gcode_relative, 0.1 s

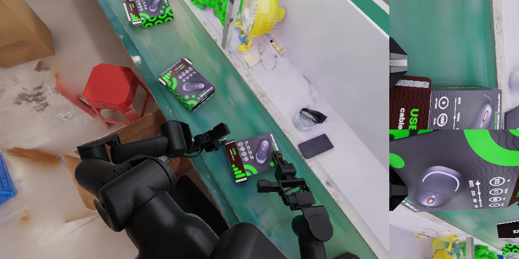R 456 22 70, 52 68 -52, 31 42 85, 0. L 342 230 34, 66 -23 -72, -33 -94 0, 9. Camera 93 144 920, 20 22 -95, 74 -67 0

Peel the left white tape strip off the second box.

T2 G91 G1 X1.8 Y-1.6 Z9.6 A0.1 B-0.4 C-0.6 S5.8
